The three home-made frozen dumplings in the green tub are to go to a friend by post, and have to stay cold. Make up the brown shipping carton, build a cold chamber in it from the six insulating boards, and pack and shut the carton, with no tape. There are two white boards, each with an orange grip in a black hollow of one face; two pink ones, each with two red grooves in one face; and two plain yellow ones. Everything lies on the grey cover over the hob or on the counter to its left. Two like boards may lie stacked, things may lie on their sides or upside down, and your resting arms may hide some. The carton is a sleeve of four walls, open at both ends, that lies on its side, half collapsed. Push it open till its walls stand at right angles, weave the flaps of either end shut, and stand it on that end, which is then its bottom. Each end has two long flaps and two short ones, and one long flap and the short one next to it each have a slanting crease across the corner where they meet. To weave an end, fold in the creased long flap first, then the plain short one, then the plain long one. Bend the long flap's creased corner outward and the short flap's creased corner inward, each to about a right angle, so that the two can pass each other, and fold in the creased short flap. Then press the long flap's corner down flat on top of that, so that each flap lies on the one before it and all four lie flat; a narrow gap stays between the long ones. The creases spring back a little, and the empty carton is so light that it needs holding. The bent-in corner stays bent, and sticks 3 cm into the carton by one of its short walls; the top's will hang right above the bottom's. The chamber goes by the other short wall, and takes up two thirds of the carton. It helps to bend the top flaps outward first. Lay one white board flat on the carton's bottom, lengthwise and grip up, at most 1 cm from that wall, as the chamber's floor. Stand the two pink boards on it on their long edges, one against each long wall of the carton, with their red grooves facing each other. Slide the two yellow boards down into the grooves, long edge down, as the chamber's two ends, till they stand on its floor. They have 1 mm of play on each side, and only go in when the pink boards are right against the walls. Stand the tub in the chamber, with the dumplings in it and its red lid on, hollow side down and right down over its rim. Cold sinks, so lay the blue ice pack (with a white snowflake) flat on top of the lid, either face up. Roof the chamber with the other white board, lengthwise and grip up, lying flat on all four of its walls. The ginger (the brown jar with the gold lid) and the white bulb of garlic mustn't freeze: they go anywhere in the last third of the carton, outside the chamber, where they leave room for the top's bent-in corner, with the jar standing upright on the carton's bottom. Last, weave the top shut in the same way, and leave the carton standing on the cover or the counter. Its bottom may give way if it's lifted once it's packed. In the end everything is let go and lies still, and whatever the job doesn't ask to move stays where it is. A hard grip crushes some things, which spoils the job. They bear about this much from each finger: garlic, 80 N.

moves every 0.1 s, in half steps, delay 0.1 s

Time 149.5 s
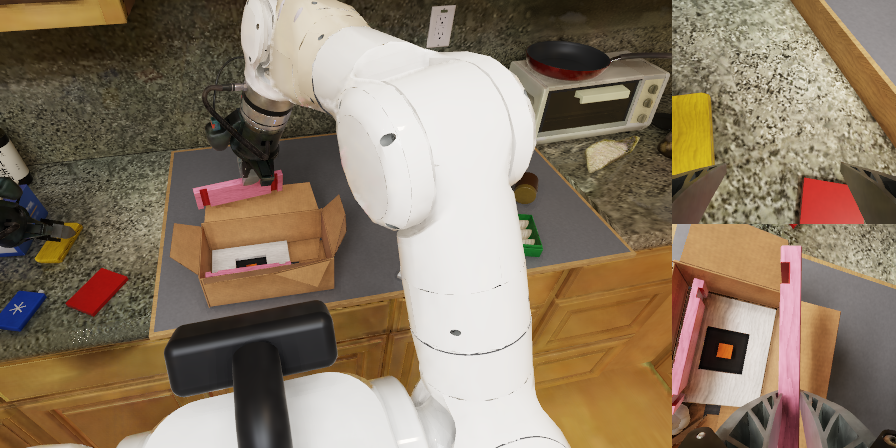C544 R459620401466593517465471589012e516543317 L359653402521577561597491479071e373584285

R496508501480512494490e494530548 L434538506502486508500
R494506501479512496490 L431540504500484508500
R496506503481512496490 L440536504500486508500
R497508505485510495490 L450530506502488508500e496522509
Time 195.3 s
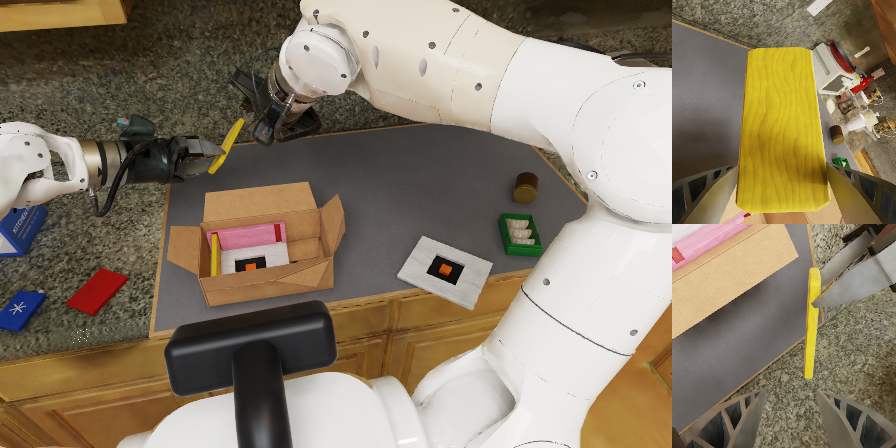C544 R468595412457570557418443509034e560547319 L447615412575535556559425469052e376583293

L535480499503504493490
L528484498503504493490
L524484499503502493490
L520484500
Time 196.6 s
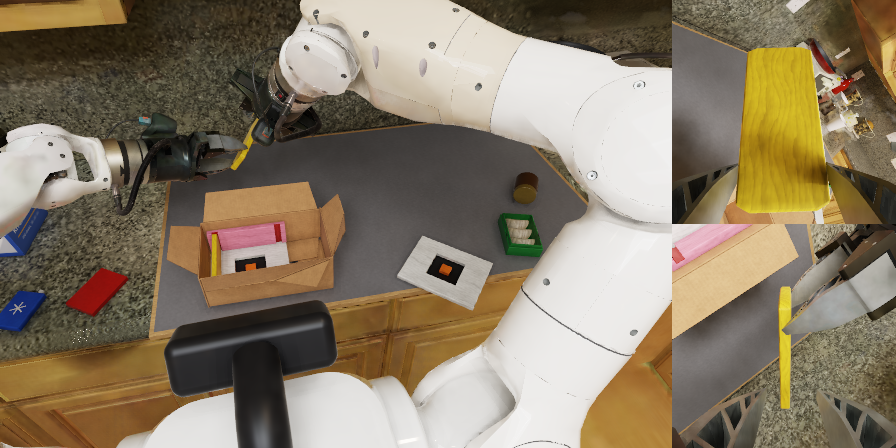C544 R468595412457570557418443509034e560547319 L457612412579530554552421467052e377583296

L504492499
L502494500
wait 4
R492520512498498500500
R484534524
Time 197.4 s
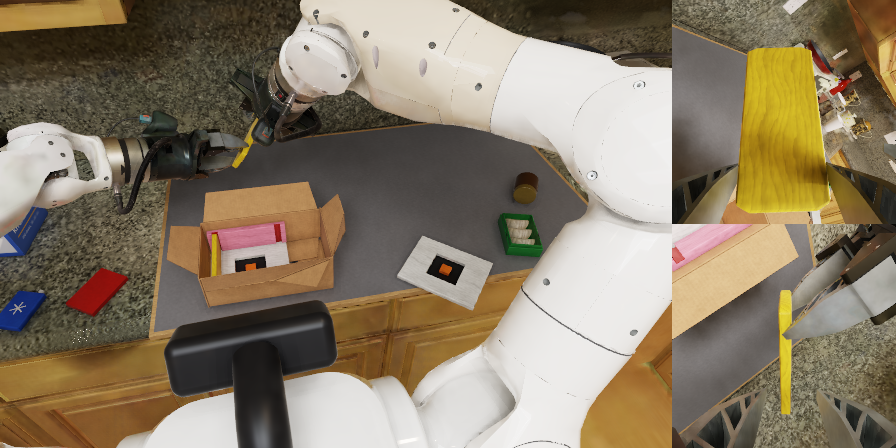C544 R467595412457570557418443509034e559547319 L457611412579529554552421466052e377583296

R485540526496496499500
R486534519
R489522515
R490518510
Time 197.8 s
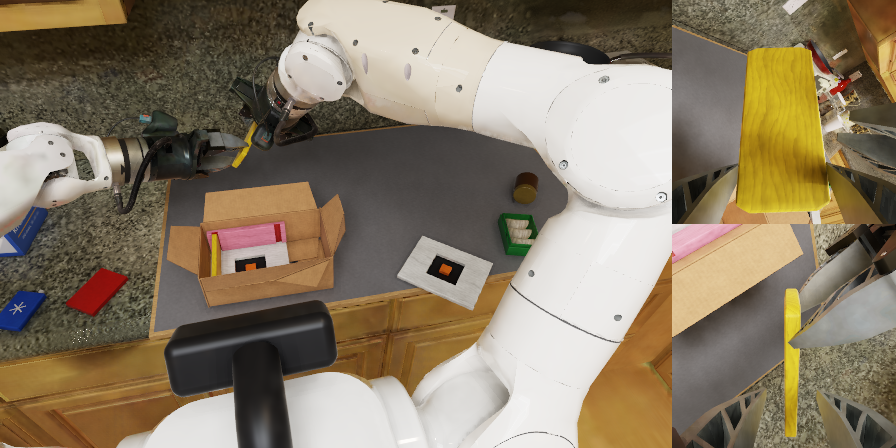C544 R465602416456571555418443508034e557548324 L457611412579529554552421466052e377583296

R490514510
R489516508
R491514506
R491514506
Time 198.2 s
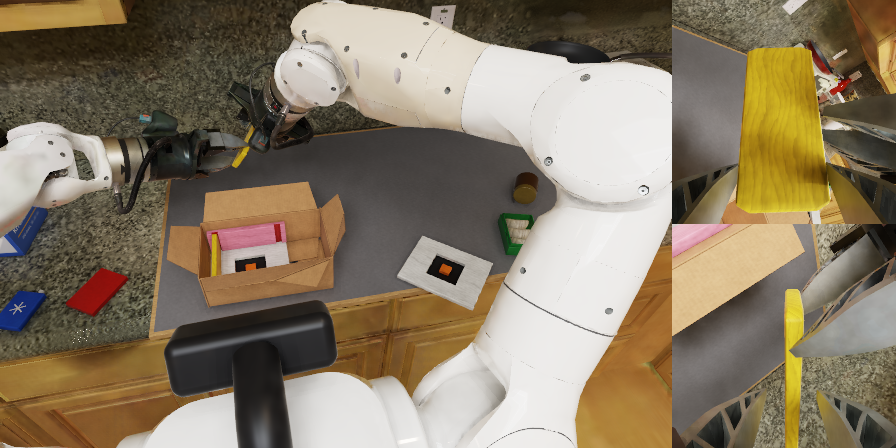C544 R463604418456571555418443508034e555549326 L457611412579529554552421466052e377583296

R491512508
R491512508
R495508505
R496506501
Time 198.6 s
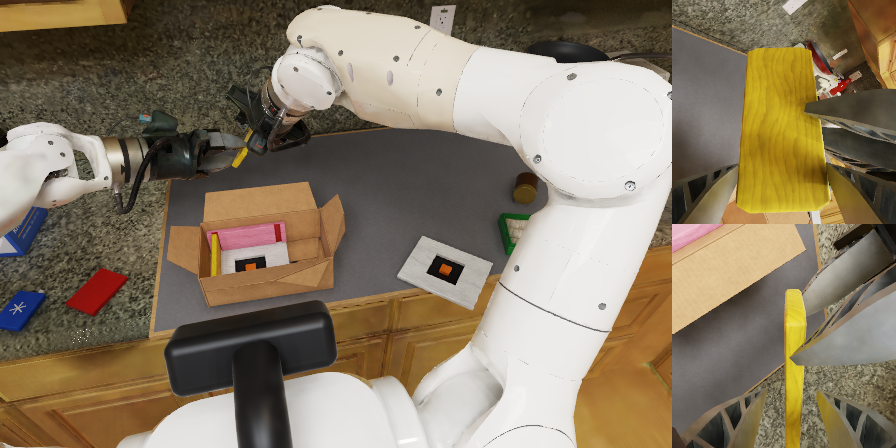C544 R462606420456571555418443508034e554549327 L457611412579529554552421466052e377583296

hold
hold
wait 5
R500500500500500500466
R500500500500500500466
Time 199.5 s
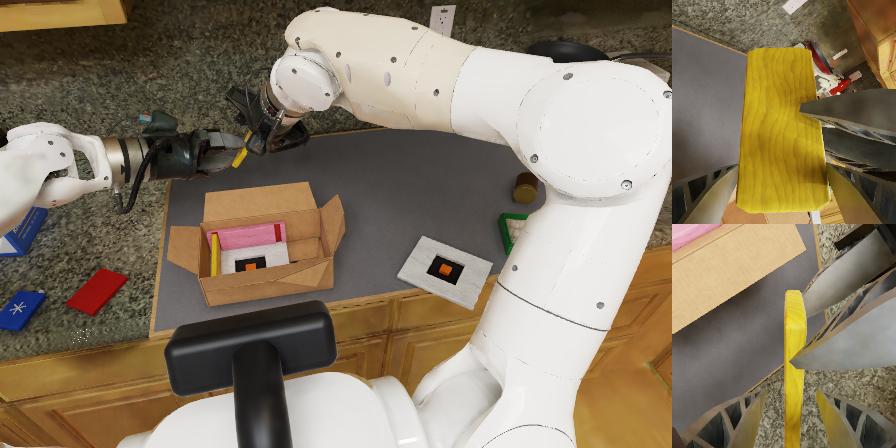C544 R462606420456571555418443508028e554549327 L457611412579529554552421466052e377583296

R500500500500500500480
R502502500500500500492
R502502500500500500492
R502502500500500500492
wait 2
L500500500500500500534
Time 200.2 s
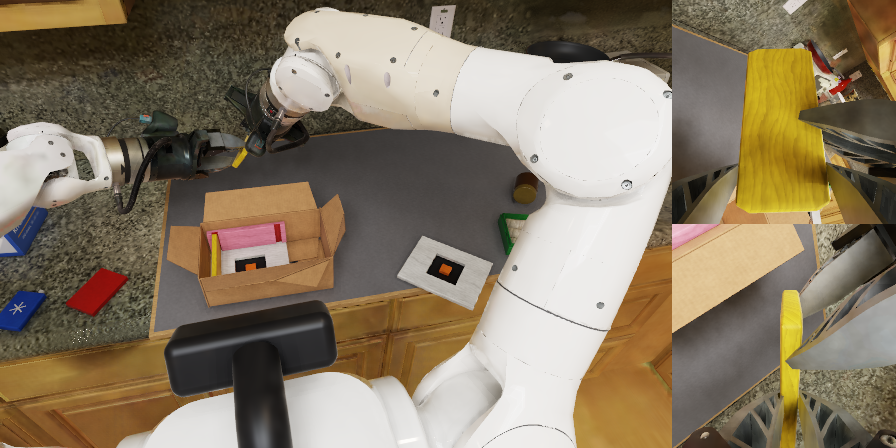C544 R462606420456571555418443508010e554549327 L457611411579529554552421466052e377583296

L500500500500500500534
L474494485500500502528
R498494500 L449490470501500504508
R498496500 L433486465503500504500
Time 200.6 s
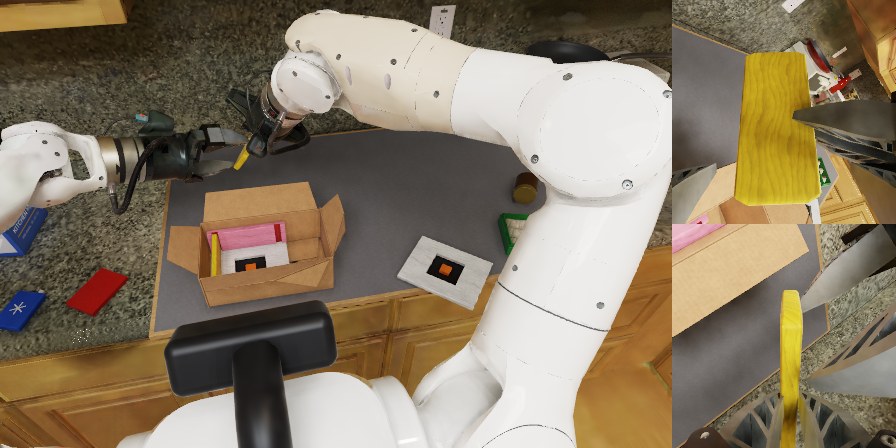C544 R462607420456571555418443508010e554549327 L455610409579529554552422466083e376583294

R498496500 L456494476
L456512483507500513500
L443526481514502526500
L446522485511500522500
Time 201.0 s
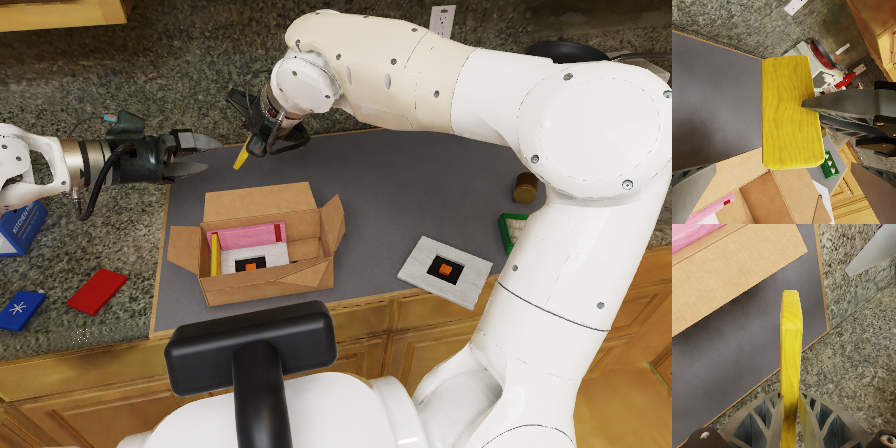C544 R462607420456571555418443508010e553549327 L444609405577532555557428462084e373585287

R502506489498496488492 L448524486508500521500
R506512478494492479492 L443534483510500527500
R502510479496494480492 L446530487509500523500
R500508482498494480492 L452532484503500522500
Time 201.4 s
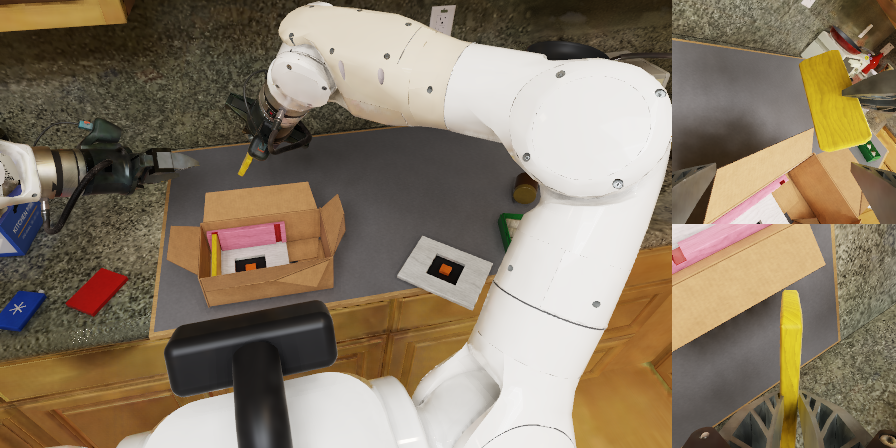C544 R463609417461576551413451507010e551548327 L433614402571541558569442456084e371587281

R501512477495492477492 L443540483499500525500
R501510477496494478492 L444540485499498525500
R501512477496494478492 L442542488497498525500
R501514475495492477492 L442546486493498526500
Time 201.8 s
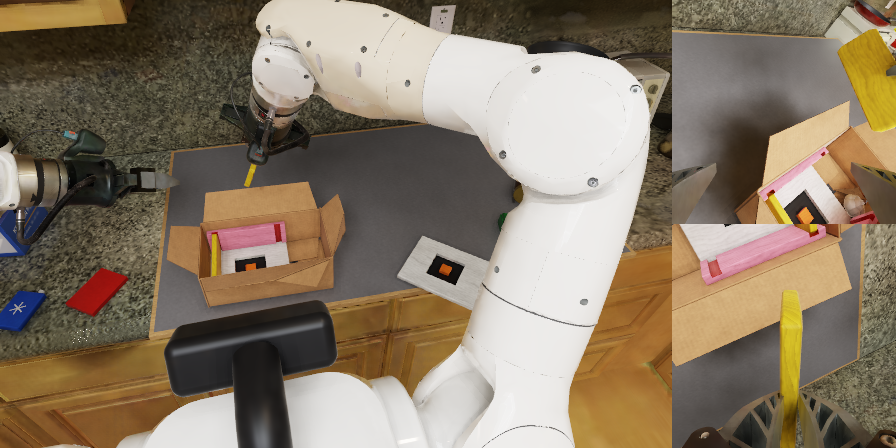C544 R465611413471583547407465504010e546547326 L423621399563552558578455456084e370588278

R500512480496492478492 L444542487493496524500
R501514477496492478492 L444542487495496524500
R503516477495492477492 L441546484493498526500
R501516477495494477492 L445546483493498524500
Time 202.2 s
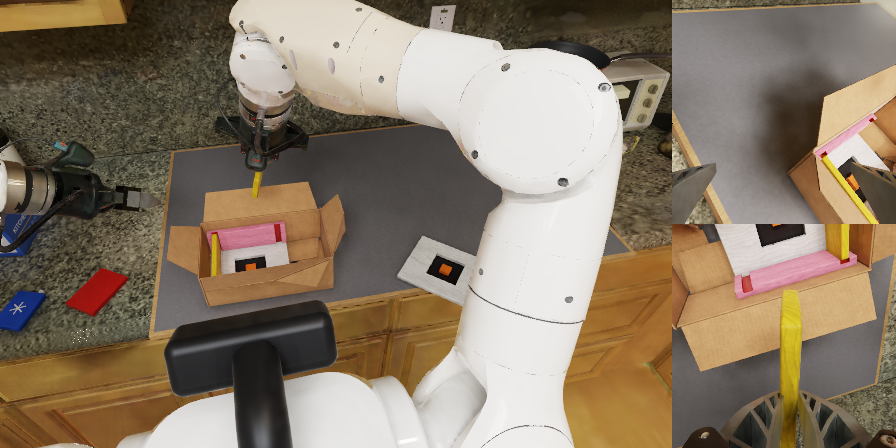C544 R466613409482589543402480500010e540546326 L411630396551565556585469459084e370588276

R499516478495494477492 L446544485493498524500
R501516475495492477492 L443548483491498526500
R501516477496492478492 L446548485491498524500
R502516479496492478492 L448548484488498523500
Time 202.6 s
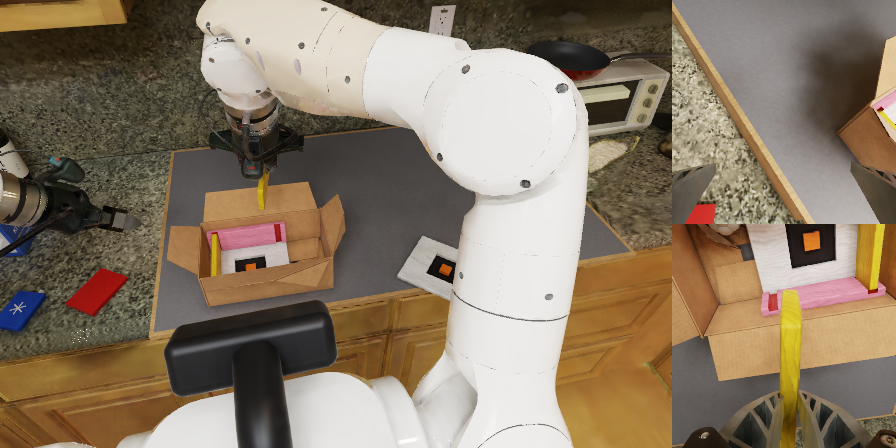C544 R467616404495592539400496496010e533545326 L400638393538576553590482461084e370587276

R501516477496492478492 L447552482484500522500
R501516477495494477492 L444552485484500522500e512472516
R499512484497496484492 L463536491491498514500e510472510
R499512484497494486492 L463538487488498513500
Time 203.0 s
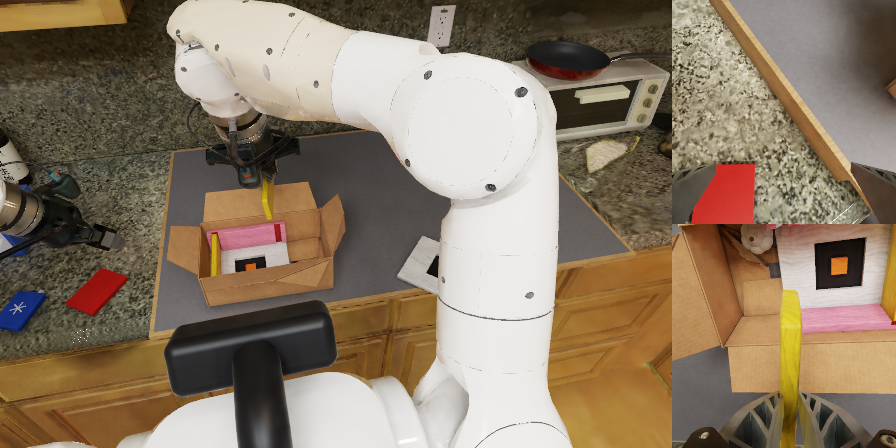C544 R468618400506593536401510491010e527546326 L390648391526585546592492462084e371584278

R504514481496494480492 L454548485481500516500
R503516477496494478492e452498484 L444558485477500517500
R499514484497494486492e459496480 L465542489486500511500
R499516486499494484492 L463542487486500511500
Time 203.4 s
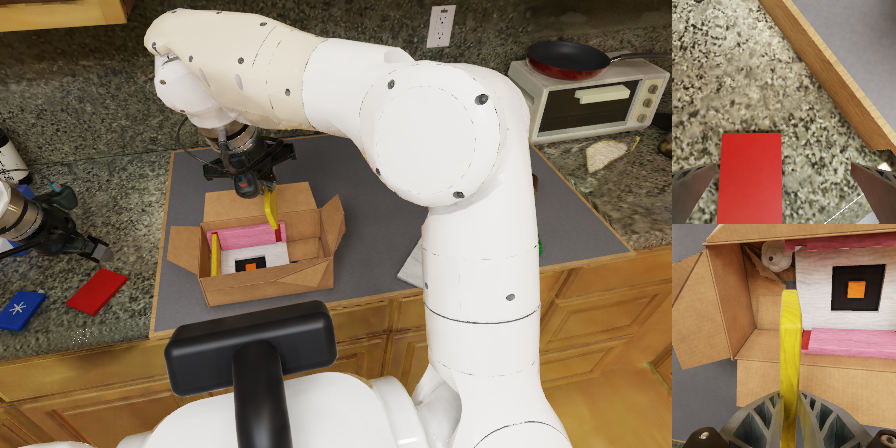C544 R469621397516593533403521487010e521546325 L382655388518591537593497463084e374580284

R502526481496494480492 L456550485480500512500e528468547
R502534479496494480492 L452558484476500513500e532468557
R501526485497496486492 L460540484484500512500
R502532491498498492492e473502489 L480520494493500506500
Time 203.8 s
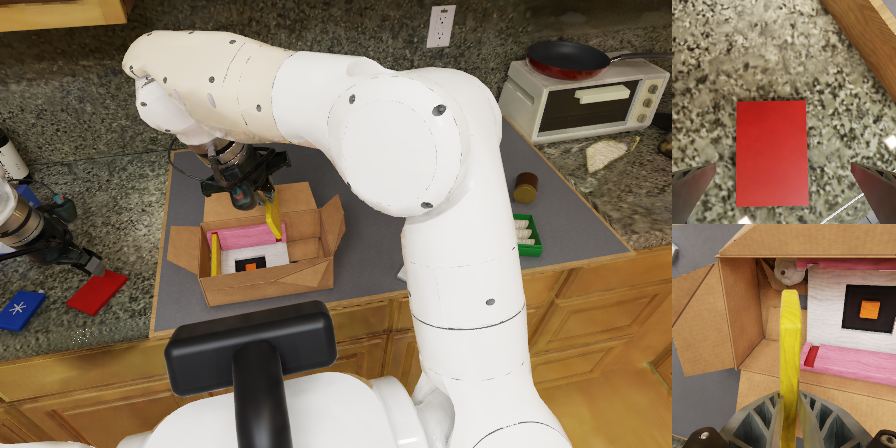C544 R470625394525591533406531483010e515546323 L375663386512596526592499462084e378576291

R501538496e480502490 L493510495
R501534496 L495506497e514482507
R499526496 L495506497e516478507
R502524498 L491502496
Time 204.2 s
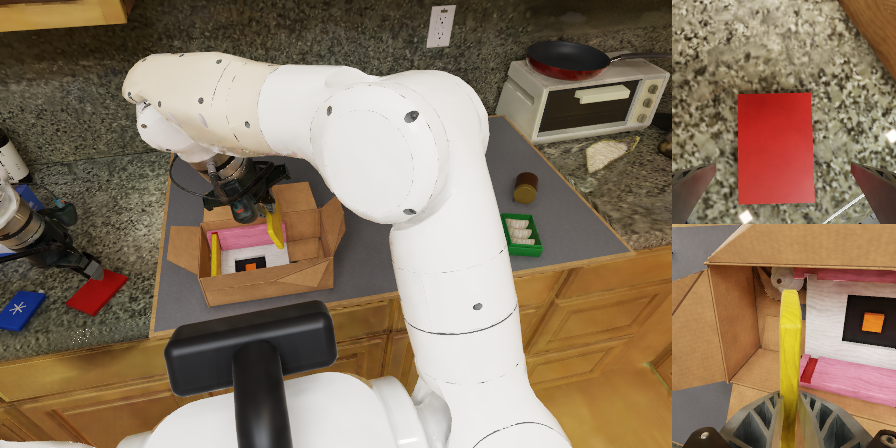C544 R470630393526591532407533482010e513547323 L374665386511596524592499462084e379575293

R502522498
R502520498
R502520498
R502520498497500496492 Le516478507
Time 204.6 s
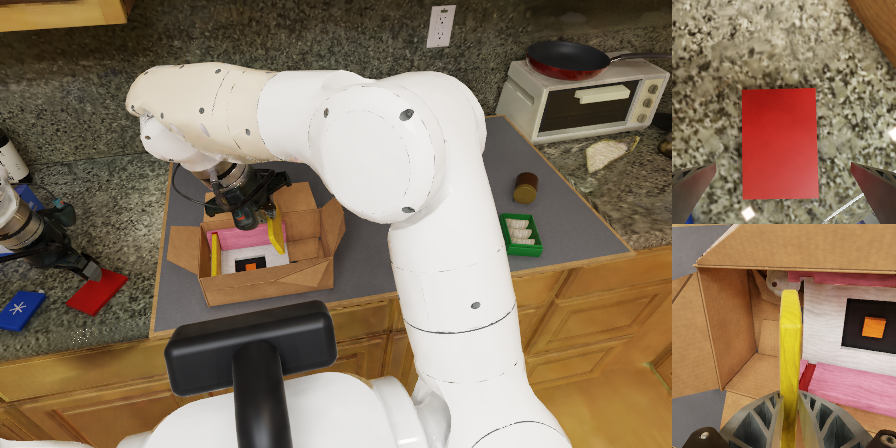C544 R470634393526591532407533482010e512547323 L373666385510597524592499462084e380573293

R502518498 Le518476508
R500512498 L495500497
R500506498 L498500500
R502504500
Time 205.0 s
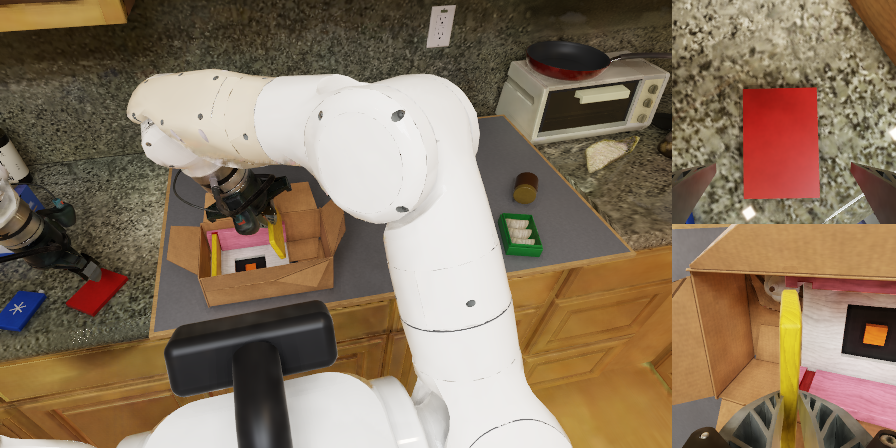C544 R470636393527591531408534482010e511548324 L373665385510597524592500462084e382571294

hold
hold
hold
hold
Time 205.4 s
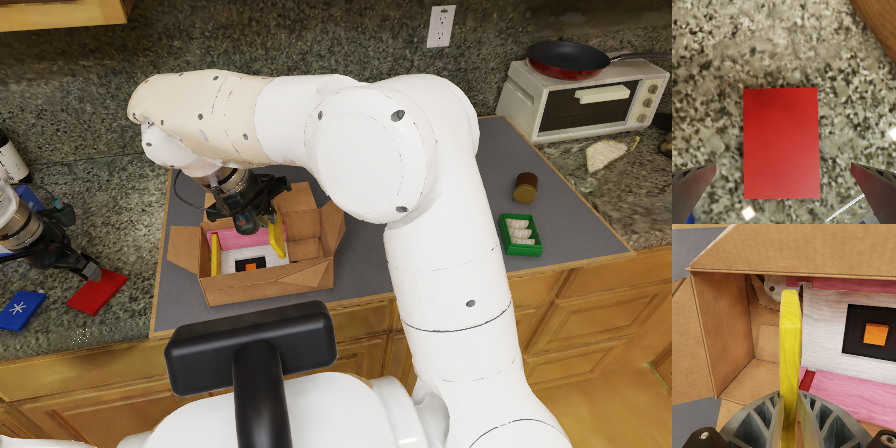C544 R470636393527591531408534482010e511548324 L373666385510597524593500462084e382571295

hold
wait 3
R500506500
R500512500500498500492
R500514500
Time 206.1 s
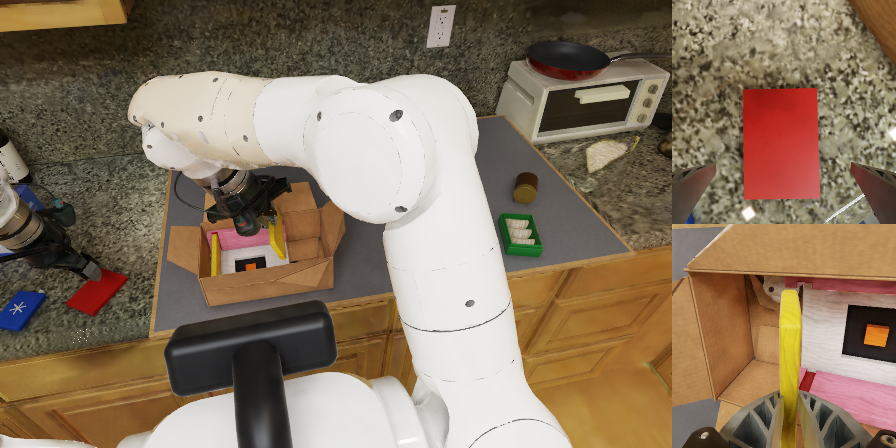C544 R470637393527591532408534482010e511548324 L373665386510597524593500462084e383571295

R500514500500498500492
R500512502
R502512500
R502512500
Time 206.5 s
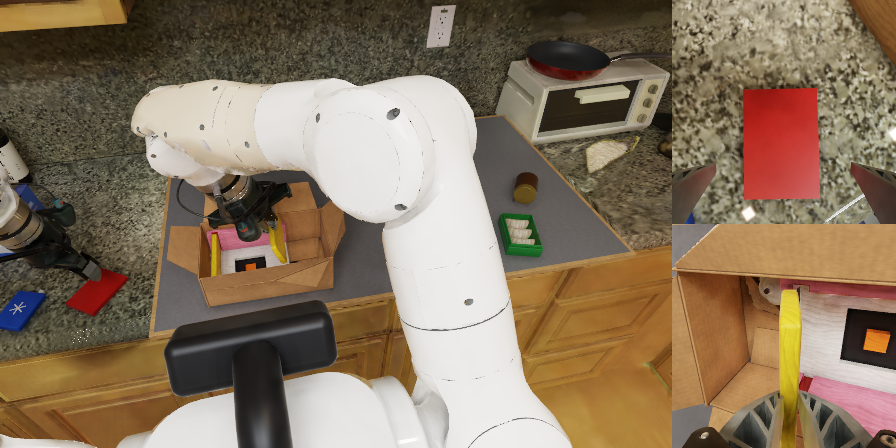C544 R470640393527591532408534481010e511549325 L373665386510597524593500462084e383571295

R500512500e507506513
R500510500e509506512
R502510500
R502506502
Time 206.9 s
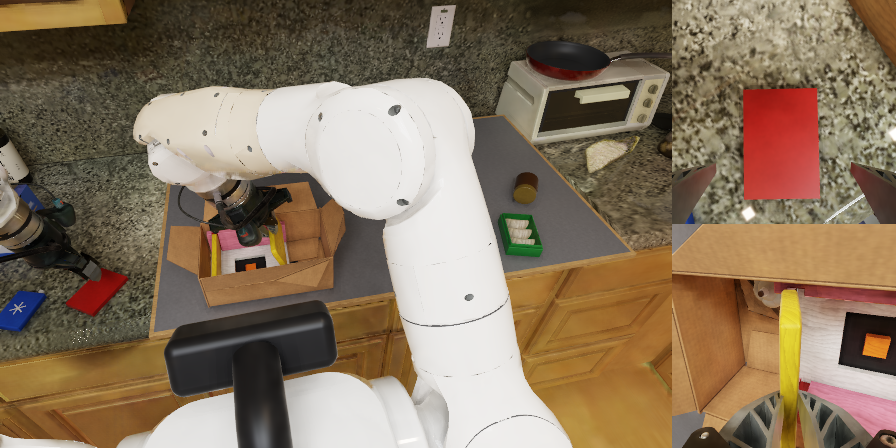C544 R470642393527591532408534481010e512550326 L373665386510597524593500462084e383571295

R500506500
R500500500
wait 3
R498504498
R496506499
R491508498
R489510498
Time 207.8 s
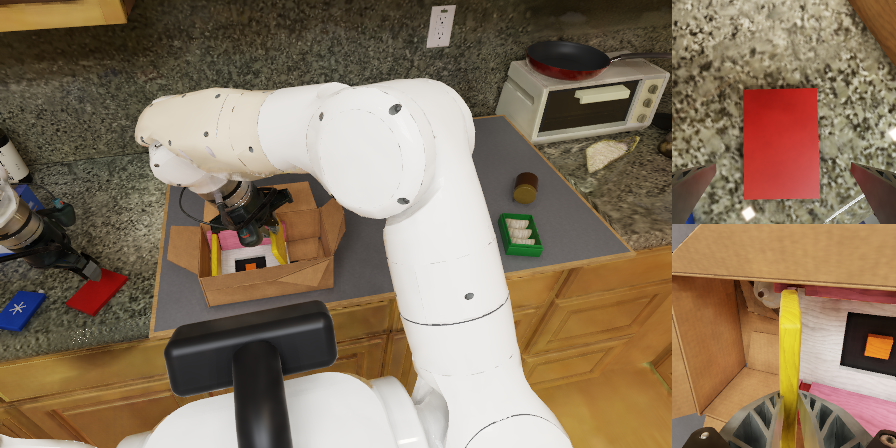C544 R470643393527591532408534481010e512550327 L373665386510597524593500462084e383571295

R495510497495500513492
R500508498492498528492
R510500500493500534492
R514498499493502534492
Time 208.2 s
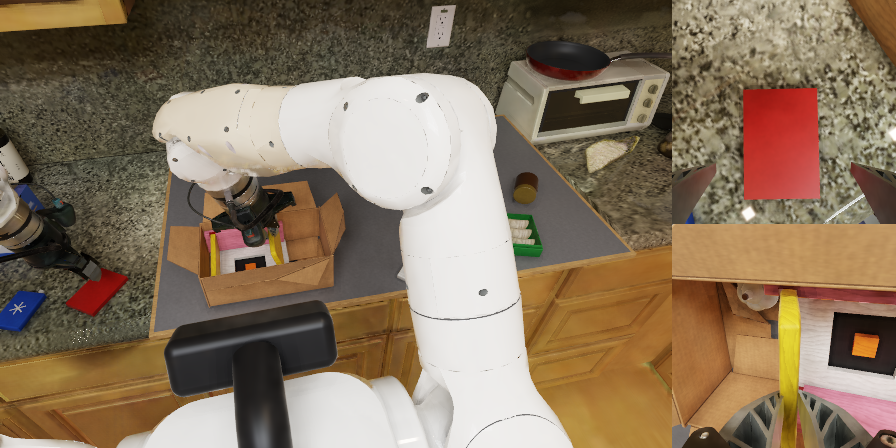C544 R469645394516594530405523479010e518549328 L373665386510597524593500462084e383571295

R510498498494502522492
R511498502496502519492
R511500502497500523492
R513498501496502519492
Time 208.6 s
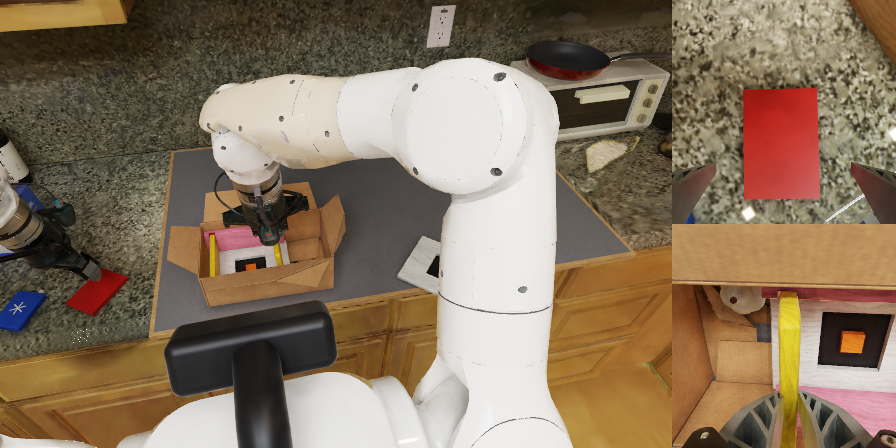C544 R470646393500596526403506478010e530547329 L373665386510597524593500462084e383571295

R509500502498502509492
R502506502
R500512502
R502514502
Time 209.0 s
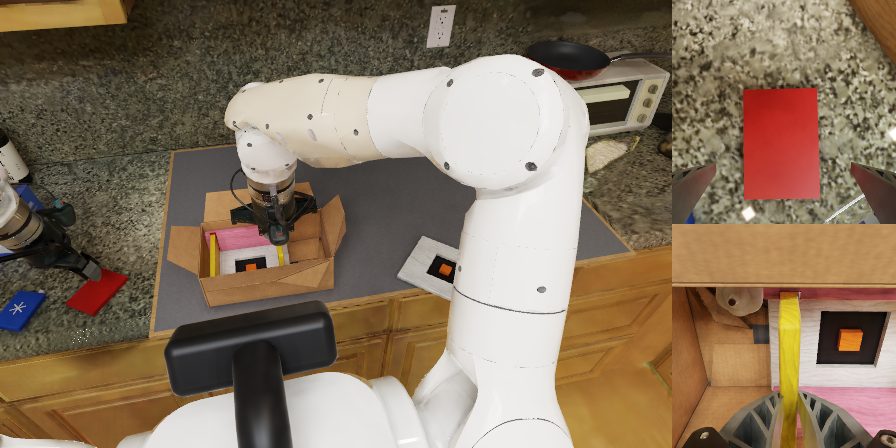C544 R472646393494597525402500479010e536548330 L373665386510597524593500462084e383571295

R502514500
R502512500
R500512502
R500512502
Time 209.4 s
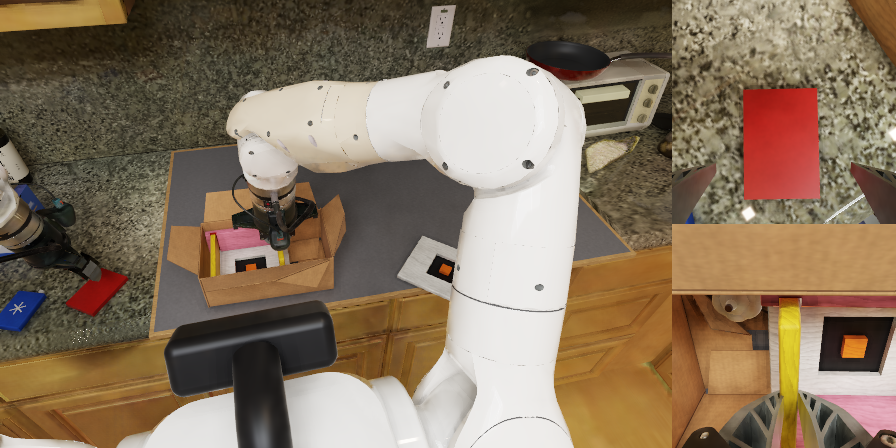C544 R472649393494597525402500479010e536549331 L373665386510597524593500462084e383571295

R502514500
R502514500
R502514500
R500512502
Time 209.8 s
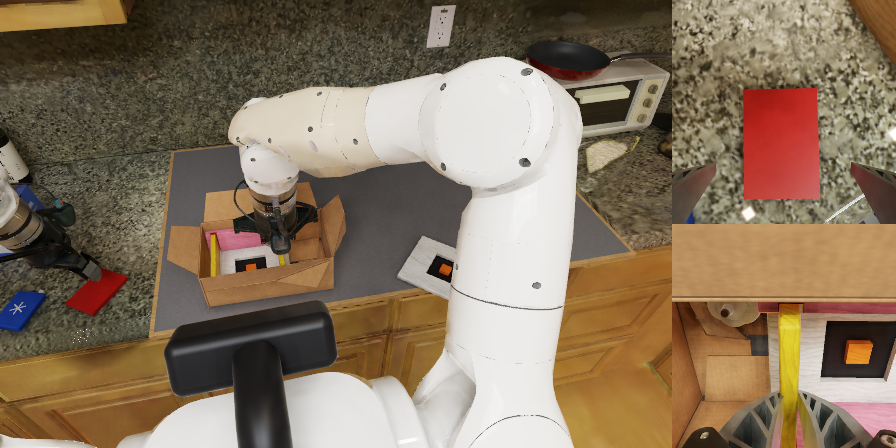C544 R472652393494597525402499479010e536549332 L373665386510597524593500462084e383571295

R500512502
R500510502
R500510500
R500510500
